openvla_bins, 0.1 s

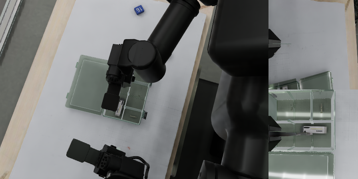R -43 -24 1073, 0 24 97, -97 -24 6, 12. L -99 202 932, -34 8 94, 37 -90 21, 1. Camera 1103, 0 -23 -97

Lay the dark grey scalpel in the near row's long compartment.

130 122 127 128 128 128 0 128 128 128 128 128 128 0
